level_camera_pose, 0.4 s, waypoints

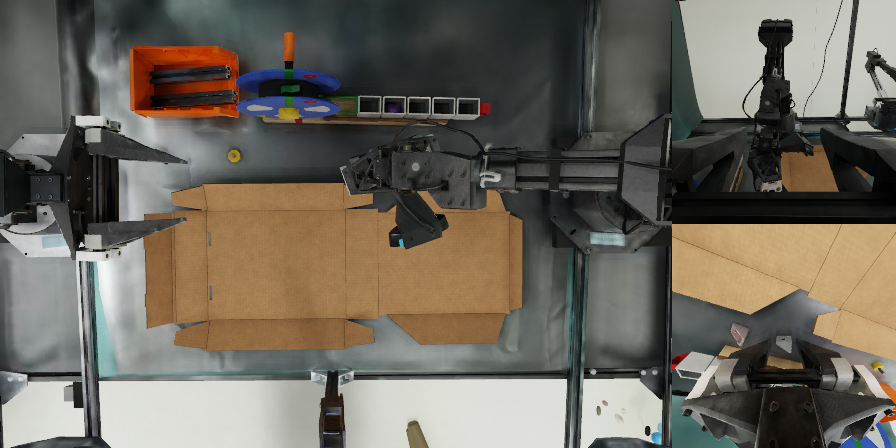R 92 832 75, -4 99 12, -94 0 -34, 43. L -172 536 18, 100 -1 -2, -2 0 -100, 54. Camera 864, 1 100 -3, 100 -1 0
R523708269496599512406500466043 L457634254600499498498500400054

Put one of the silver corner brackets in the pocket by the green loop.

R523711269496599512406500466044
